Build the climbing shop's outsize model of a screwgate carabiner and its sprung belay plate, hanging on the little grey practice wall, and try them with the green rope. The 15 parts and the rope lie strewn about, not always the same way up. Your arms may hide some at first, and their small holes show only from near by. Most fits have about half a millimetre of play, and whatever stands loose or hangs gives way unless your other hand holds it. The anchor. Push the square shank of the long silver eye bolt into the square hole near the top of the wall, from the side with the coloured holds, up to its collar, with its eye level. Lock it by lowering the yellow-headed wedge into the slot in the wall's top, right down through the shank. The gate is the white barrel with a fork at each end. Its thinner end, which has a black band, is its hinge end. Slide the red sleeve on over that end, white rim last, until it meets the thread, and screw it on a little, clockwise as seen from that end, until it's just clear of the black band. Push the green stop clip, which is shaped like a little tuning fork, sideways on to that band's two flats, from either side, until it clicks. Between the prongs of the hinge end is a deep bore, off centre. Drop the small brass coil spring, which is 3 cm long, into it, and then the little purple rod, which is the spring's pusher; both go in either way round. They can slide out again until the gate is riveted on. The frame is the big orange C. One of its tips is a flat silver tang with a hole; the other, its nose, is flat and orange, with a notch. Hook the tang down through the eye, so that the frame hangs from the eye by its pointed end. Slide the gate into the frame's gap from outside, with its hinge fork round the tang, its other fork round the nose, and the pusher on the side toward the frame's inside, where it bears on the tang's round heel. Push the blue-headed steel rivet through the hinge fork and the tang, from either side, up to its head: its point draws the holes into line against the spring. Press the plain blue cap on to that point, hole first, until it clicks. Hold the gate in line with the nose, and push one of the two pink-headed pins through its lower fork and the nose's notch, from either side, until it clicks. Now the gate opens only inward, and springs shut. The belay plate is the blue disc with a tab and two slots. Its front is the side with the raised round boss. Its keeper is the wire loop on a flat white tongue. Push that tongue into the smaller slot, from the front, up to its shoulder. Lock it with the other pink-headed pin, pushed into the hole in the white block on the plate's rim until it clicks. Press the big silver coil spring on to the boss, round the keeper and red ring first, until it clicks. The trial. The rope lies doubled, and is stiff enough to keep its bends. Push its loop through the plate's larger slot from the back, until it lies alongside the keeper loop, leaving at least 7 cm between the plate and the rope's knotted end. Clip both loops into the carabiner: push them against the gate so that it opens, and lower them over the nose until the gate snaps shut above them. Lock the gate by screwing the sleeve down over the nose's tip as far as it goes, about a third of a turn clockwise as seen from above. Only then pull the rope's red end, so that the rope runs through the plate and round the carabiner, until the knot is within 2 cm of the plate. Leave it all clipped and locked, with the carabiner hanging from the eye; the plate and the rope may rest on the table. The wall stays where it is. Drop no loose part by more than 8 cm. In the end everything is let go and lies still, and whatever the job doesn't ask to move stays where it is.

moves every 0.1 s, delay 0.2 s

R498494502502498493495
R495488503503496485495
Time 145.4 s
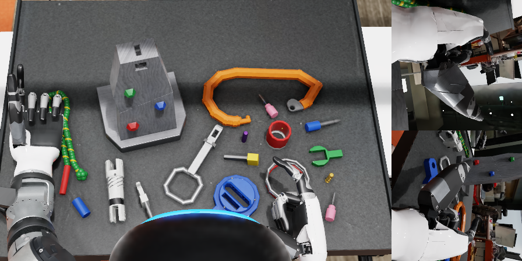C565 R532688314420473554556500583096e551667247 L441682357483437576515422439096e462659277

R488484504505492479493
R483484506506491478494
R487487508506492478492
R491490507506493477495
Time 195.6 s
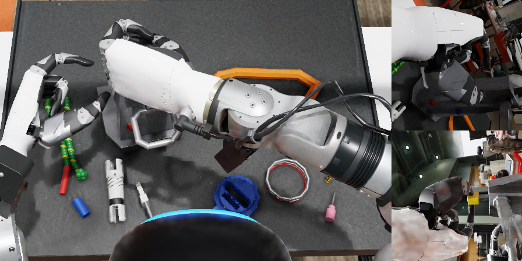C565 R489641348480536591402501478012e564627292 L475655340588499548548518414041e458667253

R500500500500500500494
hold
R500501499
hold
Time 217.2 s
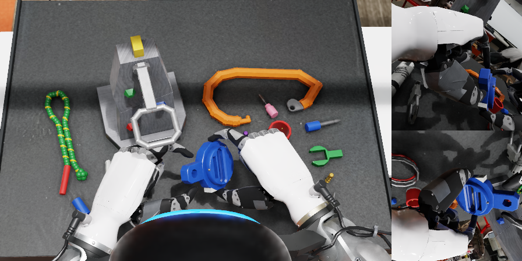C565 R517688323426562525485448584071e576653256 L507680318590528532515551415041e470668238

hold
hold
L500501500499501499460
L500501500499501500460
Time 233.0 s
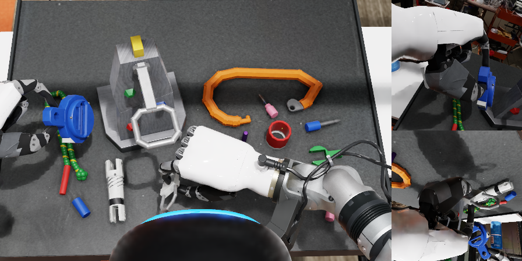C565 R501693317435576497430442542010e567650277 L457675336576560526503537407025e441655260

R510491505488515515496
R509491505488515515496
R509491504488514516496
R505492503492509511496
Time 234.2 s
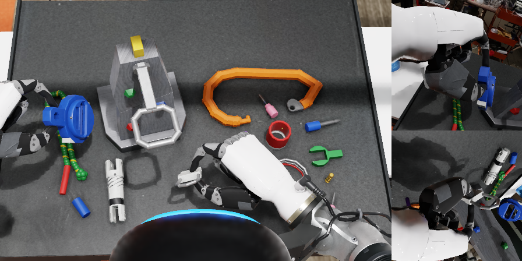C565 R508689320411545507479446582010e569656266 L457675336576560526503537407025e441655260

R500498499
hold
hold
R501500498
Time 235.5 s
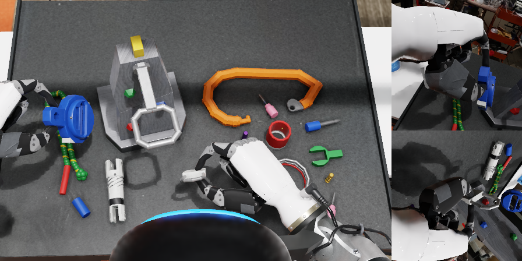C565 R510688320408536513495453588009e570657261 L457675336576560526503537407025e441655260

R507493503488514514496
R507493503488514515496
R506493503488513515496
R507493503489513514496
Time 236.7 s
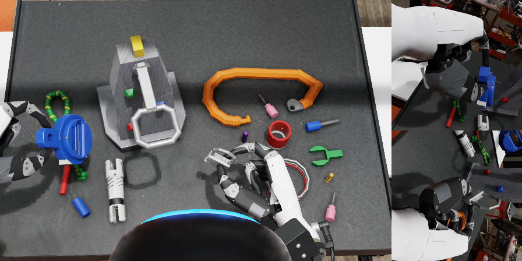C565 R519683323413506548548501588010e569659246 L460670322581552527510534406025e442657245

R503495500493508509496 L532496480502494487490
R502495500492508510496 L535501482502494488490
R502495500492508510496 L538509487501495490490
R502496499492509510496 L540514492502495491490
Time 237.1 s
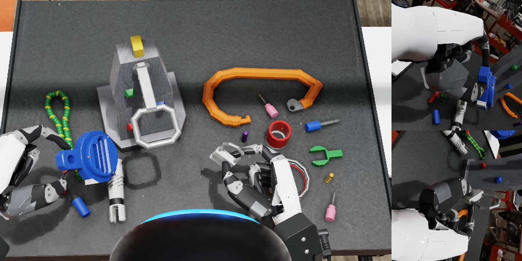C565 R521682324418502557557514581010e569659244 L469667315586537535523534409025e450661233

R502496499493508509496 L541517495502495491490
R502495499493508509496 L542519496502496492490
R502495500493508509496 L544520498502497492490
R501495499493508509496 L544522499501497492490
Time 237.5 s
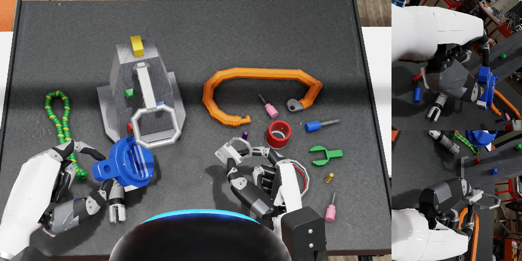C565 R523681324425499566563529572010e568660242 L481670314586525544535534413025e462664228

R500497499495505506496e495502495 L532516497499499495490e517501497
R498498498498502503496e496501497 L521509495e502498496
R499498499497503504496 L525511498500500497490
R499498498498503503496e497501498 L522510499500500496490e506501500
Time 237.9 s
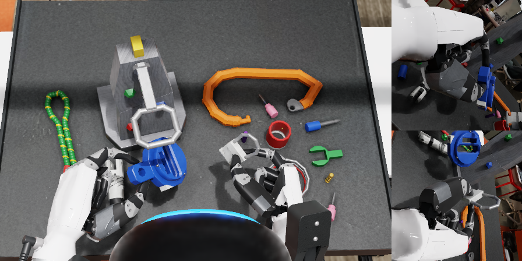C565 R524680325430498572565539565010e567660240 L489675315585520548541533415025e469665228

R498497498499502502496e498501498 L520508497499501497490e501500500
R499497498497503504496 L525509498501501497490
R498497498497502504496e497501497 L523508499500500496490e505501501
R499497498496504505496 L530513499500500495490
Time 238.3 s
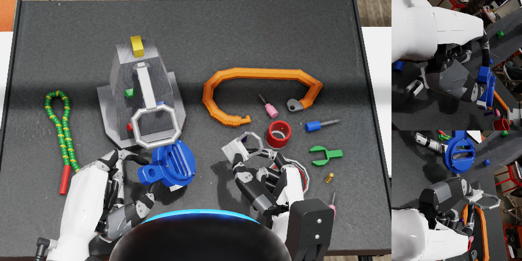C565 R525680325433498575567543561010e566660240 L493678316584518551544533416025e469665228

R498498498498502503496e496502498 L524508496500501497490e504501502
R497498498499502502496 L521507496500501497490
R497498498e499500499 L517502494500503499490e499500500
R497498498 L520506498500502497490
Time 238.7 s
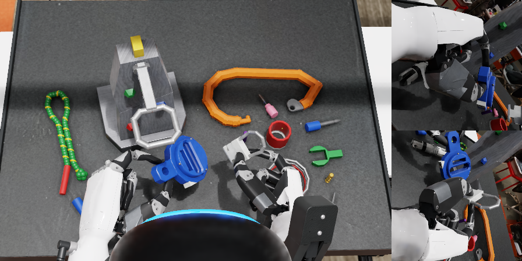C565 R526679325436498577567549556010e565661240 L497681317583514554548532418025e471666230

R496499498e500500499 L520505498500502498490e502501504
R495498498 L522508499500501497490
R495498498 L524508498500502497490
R495498498e499500499 L521507497499502497490e504502504
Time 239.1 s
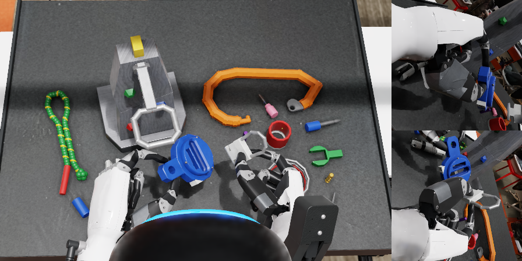C565 R526680325438499578568549555010e565661240 L500682319583513555549532419025e470667232

R495498498 L521506495500503498490
R495498498 L521505496500503498490
R495498498e499500499 L518504496e503501503
R495498498 L519503495500503498490
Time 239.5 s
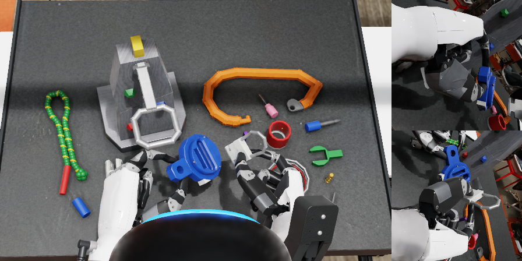C565 R526680325438499578568549555010e565661240 L502685320582511557551531420025e470667234

R496498498 L519503495500502498490
R498498499e500500499 L518502495500502498490e503501502
R499498499 L519502494500503498490
L520502495500503498490
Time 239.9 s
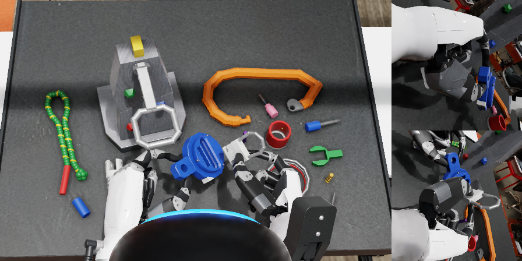C565 R525680325437498578567549556010e565661240 L504686321581511557552531421025e471668235

L519504496500503498490
L518502495500503498490
L516501493500504499490
L515499493500504499490
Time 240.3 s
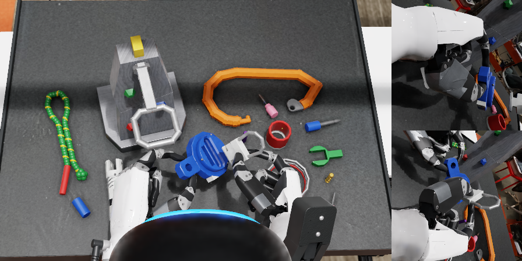C565 R525679325437498577567549556010e565661240 L505687322581510558553531421025e471668237

L514499493500504499490
L515499493500504499490
L515499493500504499490
L515499493500504499490
L515498493500504499490
L515498493500504499490
L511499494501503499490
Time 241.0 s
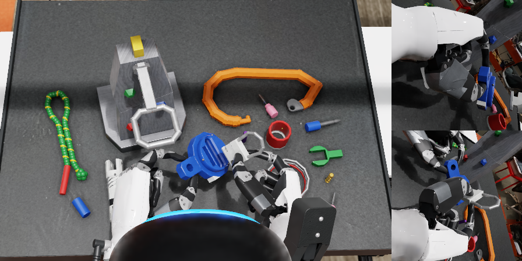C565 R525679324437498577567549556010e565661239 L506687321581509558553530421025e471668237

L509498495
L509499495
L509499495
L509499495
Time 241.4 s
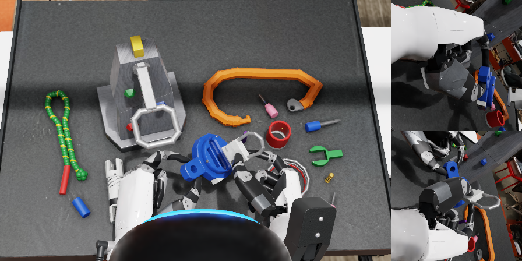C565 R525679324437498577567549556010e565661239 L507687321582509557552531421025e471668237

L509498496
L509498496
L509499496
L509499496
L509499495
L509498495
L509498495
L508498496
L508498496
L508498496
L508498495
L509498495
L509498496
L509498496
L508498496
L508498496
L508498496
L509498496
L509498496
L507498496
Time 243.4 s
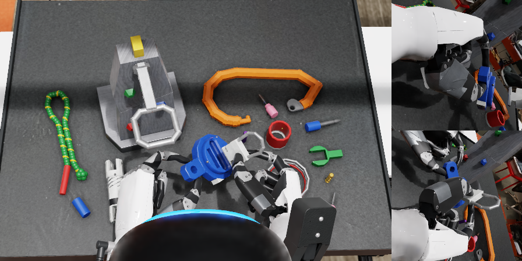C565 R525679324437498577567549556010e565661239 L507687321582509557552531420025e471668237

L506499496
L506498497
L506498497
L506499497
L506499497
L506499497
L506499497
L505499497
L504499498
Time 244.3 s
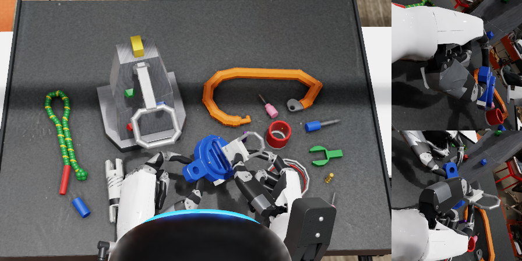C565 R525679324437498577567549556010e565661239 L508687320582509556551531420025e471668237

L502499498
L502500499
L502500499
L502499499
L502499499
L502499499
L502499499
L502499499
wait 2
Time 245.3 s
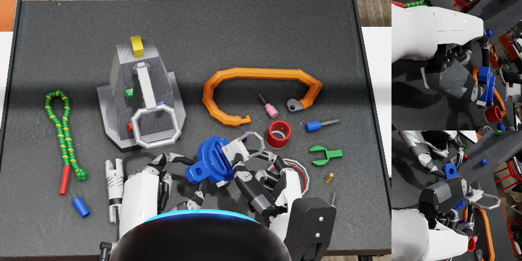C565 R525679324437498577567549556010e565661239 L509687320583509556551531420025e472668237

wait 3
R498502500
R496505499501502500496
R495507499501504500496
R497507499501503499496
R497507499
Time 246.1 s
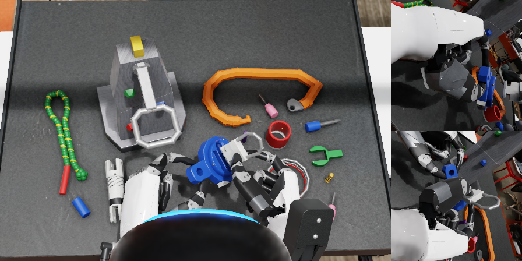C565 R524680324438496579568549555010e564662239 L509687320583508555551531420025e472668237

R496508499
R496506499
R497504499
R498501500
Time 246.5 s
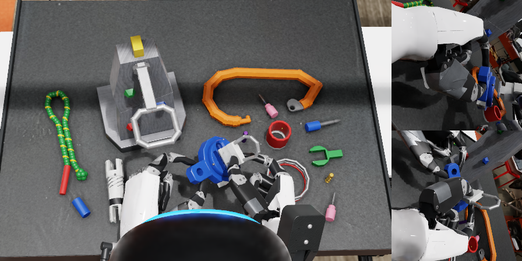C565 R524682324440497580569548554010e562662239 L509687320583508555551531420025e472668237

R498502500
R498502500
R498501500
R498501500
R498501500
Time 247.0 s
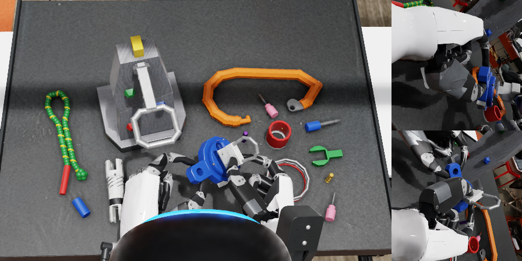C565 R524682324440497580569547554010e561663239 L509687320583508555551531420025e472668237

R498501500
R497501500
R498501500
R498501500
R498501500
R498501500
R498501500
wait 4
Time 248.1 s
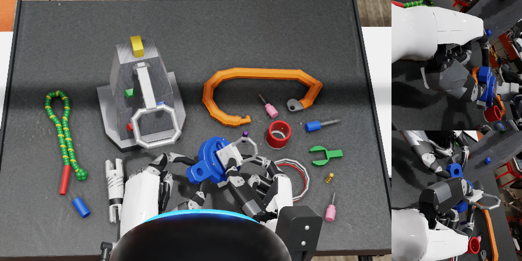C565 R523682324439497579569547555010e561663239 L509687320583508555551531420025e472668237

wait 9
R499501500
hold
R499502500
hold
R499501500
R499501500
R499501500
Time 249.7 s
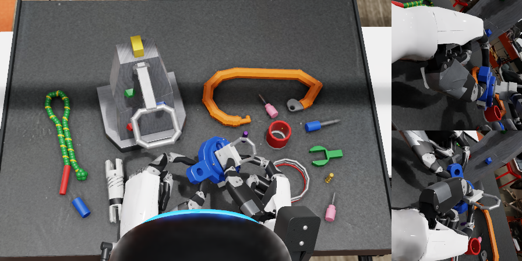C565 R523683324439497579569547555010e561663239 L509687320583508555551531420025e472668237

R499502500
hold
R499501500
R498502500
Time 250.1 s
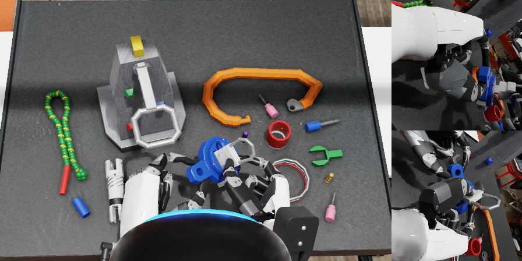C565 R522683324439497579569547555010e560663239 L509687320583508555551531420025e472668237

R498503500
R497504500
R497504500
R496505499
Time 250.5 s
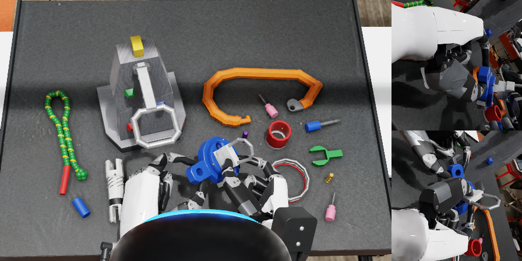C565 R522684324440497580569547555010e560663239 L509687320583509556551531420025e472668237

R496506499
R496506499
R496506499
R496507499
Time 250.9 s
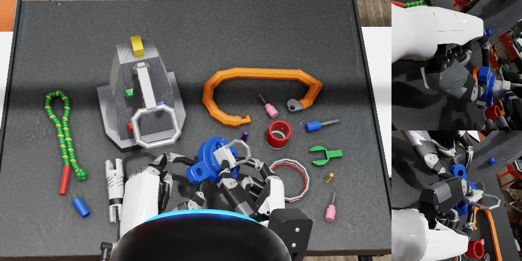C565 R521685324440496580569547555010e558664239 L509687320583509556551531420025e472668237

R495508499
R496507499
R496507498 L502498499
R500500500500500500496 L503498499
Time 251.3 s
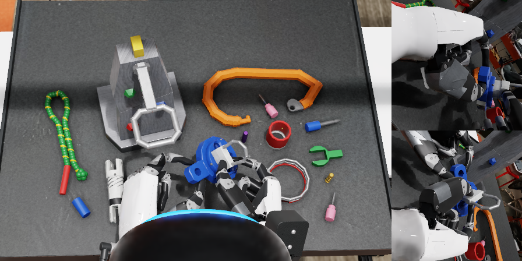C565 R520686325440495580569547555010e557664240 L508688320582509557552530420025e472668237

L503498499
L503498499
L503498499
L503498499
L502499499
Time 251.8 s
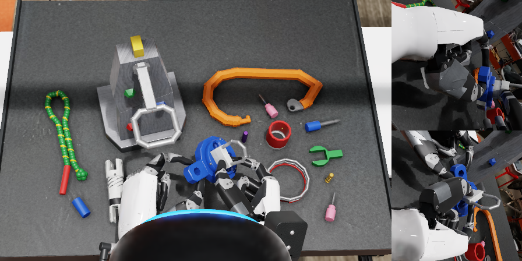C565 R520686325440495580569547555010e557664240 L508688320582509557552531420025e472668237

L502499499
L502499499
L502500500
hold
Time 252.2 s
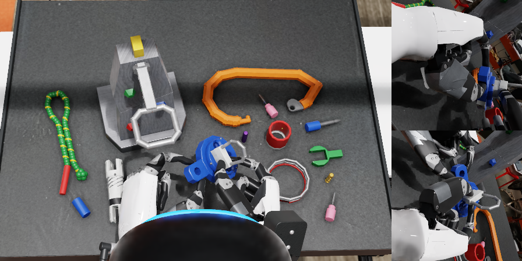C565 R520686325440495580569547555010e557664240 L508687320582509557552531420025e472668237

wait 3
R500501499
R500501498
R499501498
R498501498
R497501499
R497502499
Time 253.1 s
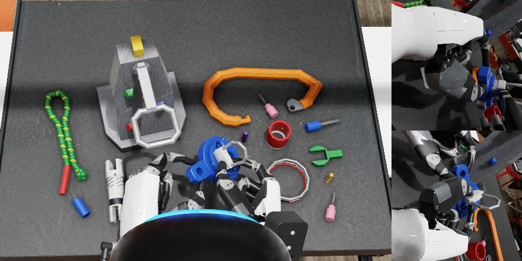C565 R520686324440495580569547554010e557664239 L509687320583508555551531420025e472668237

R496502499
R496501500 L498501500
R496501500 L498501500
R496502500 L498501501
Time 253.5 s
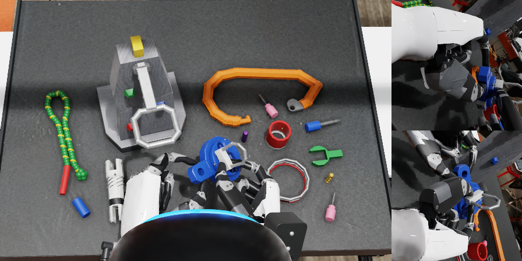C565 R520687324441496580569548554010e556665239 L510687320583508555550531419025e472668237

R496501499
R496501499
R495501500
R495502500
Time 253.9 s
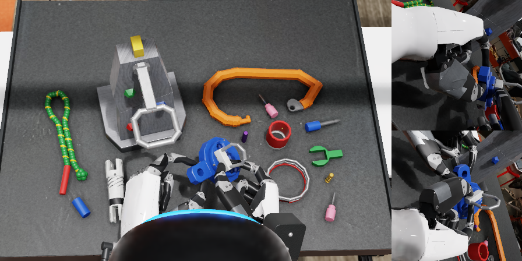C565 R520688324441495580569548554010e556665239 L509687320583509555551531419025e472668237

R495502500
R495502499
R495502499
R496502499
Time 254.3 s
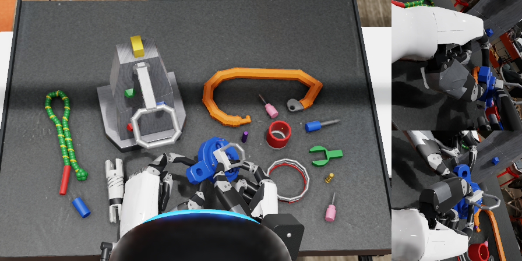C565 R519688324441495581569548554010e555665240 L509688320583509556551530420025e472668237

R496502499
R496502499
R496502499
R496502499
R496502499
R496502499
R497502499
R498502499
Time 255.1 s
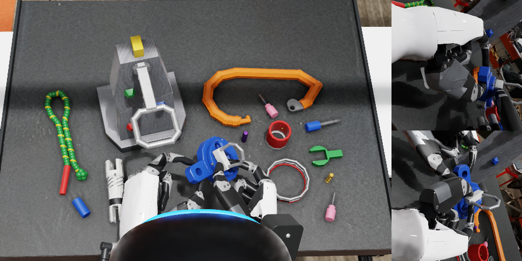C565 R519688324441494581569547554010e555665240 L509688320582509556551531420025e472668237

R498502499
R498502499500499499524
R498502499499499499524
R498501499499499500514
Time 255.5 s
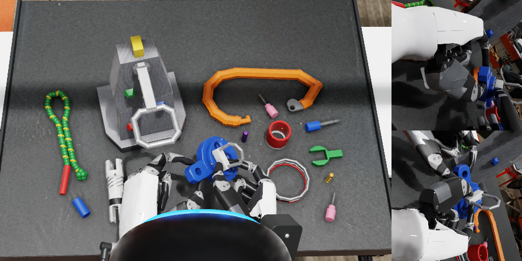C565 R519688324441494581570547554011e555665240 L509688320582509556551531420025e472668237

R496500499500498501505 L501499500
R495500499 L501498500
R495500498 L501498500
R495500498 L501498500
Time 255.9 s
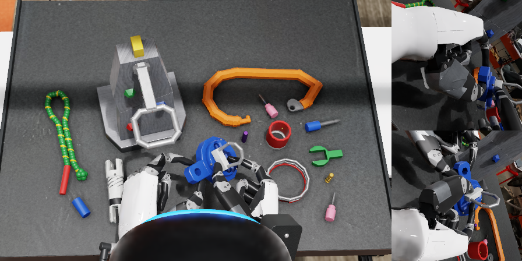C565 R520688325442495581571546553022e555665240 L509688320582509556551531420025e472668237

R495500499
R495500498
R495500498
R495500498
R495500498
R495500498
R495500498
R495500498
R501498493
R506496488
R513495480
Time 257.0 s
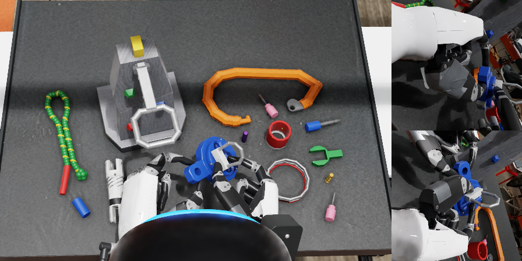C565 R520688324442495581571546554022e556664239 L509688320583509556551531419025e472668237

R518495477 L496501502
R521494482502497495500 L486499508493498496490
R520495489504493489500 L481495512488499490490
R519495494506490485500 L479493513484501486490
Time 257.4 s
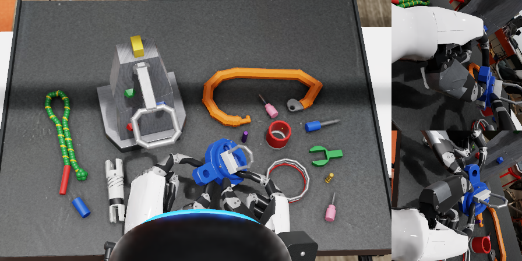C565 R524688317438497578569545557023e561661234 L511686319585507552548530418025e472668237

R518493497508490484500 L480498510482502485490
R518493498509490484500 L482501507481502485490
R518494498509490483500 L483501506481502484490
R520497498508490483500 L485502505481502484490
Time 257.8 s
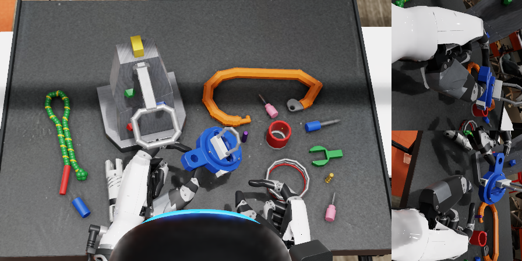C565 R528688314427506568566528569023e569657234 L506681323587498549549507413025e471668237

R519496498508490483500 L486503504482503484490
R519496499508490483500 L487503504482503484490
R519496499509490482500 L488504503482503485490
R519497500509490482500 L490505501481504484490
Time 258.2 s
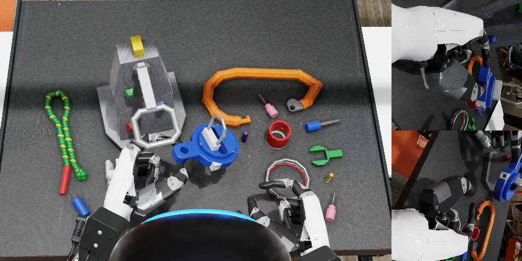C565 R532689312419517556558510581024e574652235 L503679325588489547545482412025e470668237

R518496501509490482500 L491505500481504484490
R518495501509490483500 L492506499481504484490
R518494502509490483500 L493506498481504484490
R518495502509489482500 L495507496482504483490
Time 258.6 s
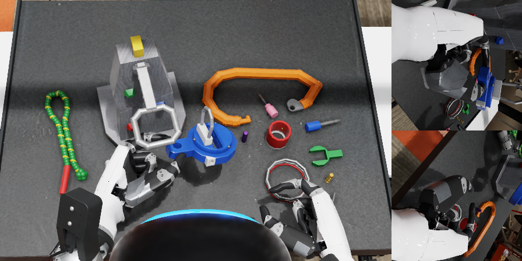C565 R537690310417531546546492588024e579648237 L502678325587480546535459416025e469669240

R518495503509489482500 L495508495482504483490
R517495503509489482500 L497509493482504483490
R517495503509489483500 L499511492481505483490
R517495503509489483500 L499511493486503488490
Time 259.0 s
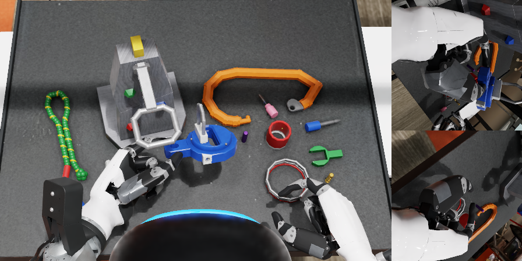C565 R540691309419546536529478593024e582645240 L502678325584471546521439423025e469669241

R517495504509489483500 L499509495491502494490
R517495504509489482500 L497506497495501498490
R517495505510489482500 L497506497496501499490
R517495505510490483500 L497505498497500499490
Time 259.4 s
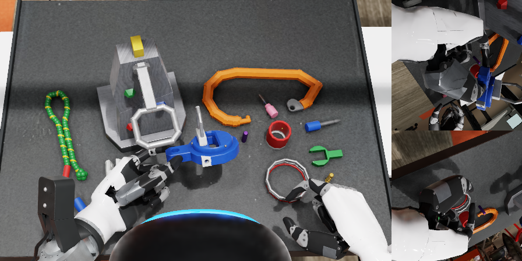C565 R544693307425560527508467594024e584641242 L502679323582468547514431429025e468669242

R516495505510490483500 L497505498497500499490
R516495506509489483500 L497505498
R516495507509489482500 L497506498497501500490
R516495507509489482500 L497506498497501500490
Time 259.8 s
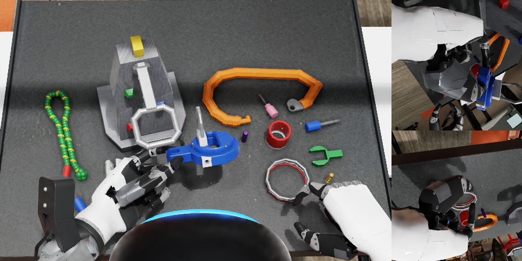C565 R547695306435573521485460591024e586638244 L502679323582468547513431429025e468669242

R516496506509489482500 L497506498497500499490
R514494508510489483500 L497506497497500499490
R514495508510489483500 L497506497497500499490
R513495508510489483500 L497506497496501500490
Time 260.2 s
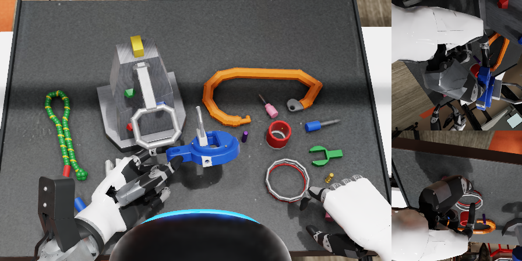C565 R551697305449584518463460584024e587635246 L502679323582467547513431429025e468669242

R513495509510489483500 L497506498497501500490
R512495509510488483500 L498506497497501499490
R512495509509488483500 L497505498497500499490
R512496508509488483500 L497505498497500499490
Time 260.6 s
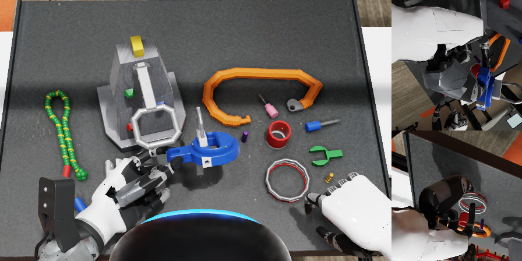C565 R555698305465592518443463573024e587633248 L502679323582467547513431429025e468669242

R511497507508489483500e501496500 L497506498496501500490
R511498507508489483500e501497499 L497506497496501500490
R512496509509488483500 L497506497497501499490
R512497509509489483500 L497504498
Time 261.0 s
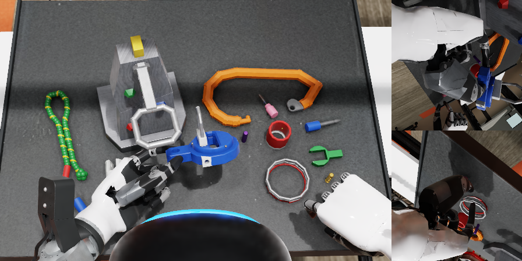C565 R557700304481596521426472561024e588631249 L502679323582468547513430429025e468669242

R511498509508489483500 L497505498
R508496509507493488500 L497506498496500500490
R509497507506492488500 L497506498496500500490
R509498507506492487500 L497506498497500500490
